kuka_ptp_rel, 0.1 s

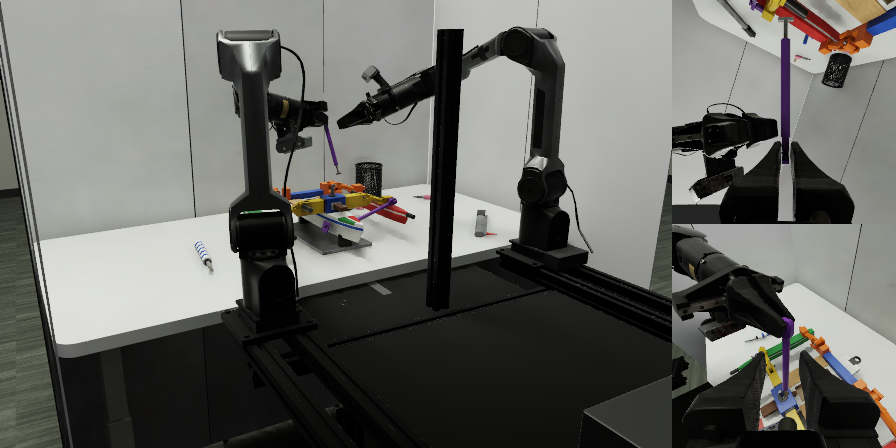R joints 15 95 -65 78 49 -91, 360 -49 278, 33 86 -40, 89 -42 -19, 28. L joints -18 100 -69 88 -49 95, 379 -1 284, 31 -91 -27, 87 39 -31, 6. Camera -816 626 453, 84 -46 -29, -49 -87 -1

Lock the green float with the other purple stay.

R: GRIP(29.1)
L: PTP_REL {A1 0.00, A2 0.00, A3 0.02, A4 -0.08, A5 0.00, A6 0.06}
L: GRIP(0.0)
